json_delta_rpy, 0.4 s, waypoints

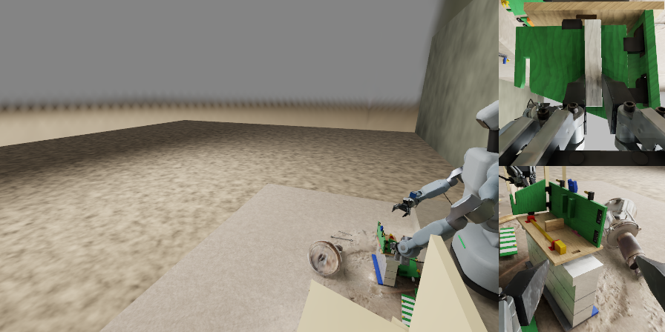R 382 -228 331, 45 86 -23, 89 -43 13, 79. L 413 188 287, 13 -86 -50, 99 16 -2, 14. Camera 602 1836 1219, 44 -86 -28, -89 -45 0

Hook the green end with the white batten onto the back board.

{"right": {"position": {"x": 0.1, "y": -0.2, "z": -0.1}, "rotation": {"roll": 0.1, "pitch": -0.1, "yaw": 0.1}, "grip": 0.79}, "left": {"position": {"x": 15.4, "y": 2.8, "z": 0.5}, "rotation": {"roll": -0.2, "pitch": 1.0, "yaw": 0.3}, "grip": 0.00}}
